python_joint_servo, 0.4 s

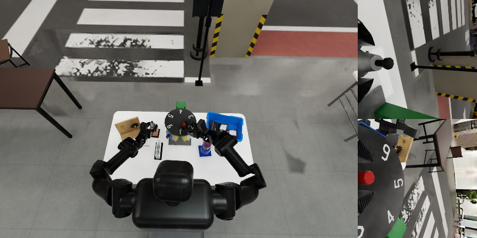R joints -26 -45 27 -121 -48 41 16, 506 -49 346, 53 77 -34, 82 -57 -1, 42. L joints -35 45 -57 -85 57 8 13, 616 191 143, 85 -32 -43, -35 -94 1, 48. Camera -106 -16 1473, 51 0 -86, 2 -100 1
right.servo_j([-0.450, -0.778, 0.470, -2.117, -0.842, 0.721, 0.278])
right.gripper.move(0.042)
left.servo_j([-0.605, 0.788, -1.002, -1.478, 0.998, 0.133, 0.228])
left.gripper.move(0.048)

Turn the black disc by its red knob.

right.servo_j([-0.453, -0.764, 0.475, -2.129, -0.844, 0.739, 0.257])
right.gripper.move(0.013)
left.servo_j([-0.594, 0.763, -1.011, -1.430, 0.980, 0.102, 0.210])
left.gripper.move(0.036)
